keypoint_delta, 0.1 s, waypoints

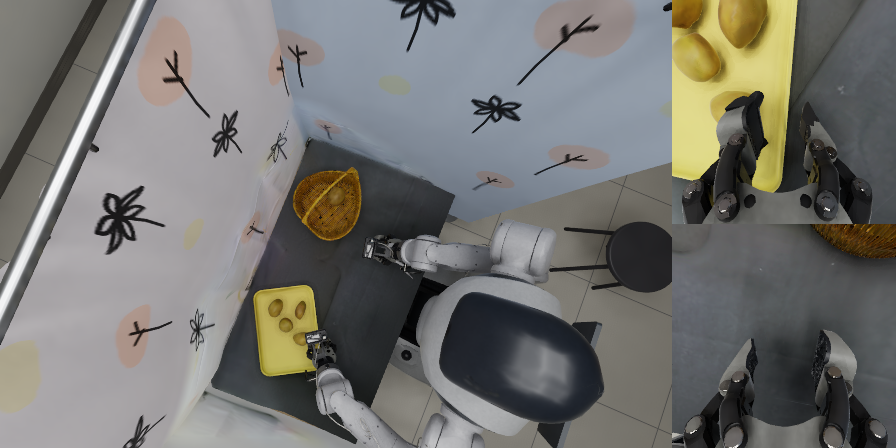R 152 1315 56, -51 85 10, 20 0 98, 58. L -56 1324 -253, -25 81 54, 96 15 22, 33. Camera 1371, 0 99 11, 100 0 0

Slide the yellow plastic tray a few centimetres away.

R500500500500500505499500496 L499521500495498500504500501
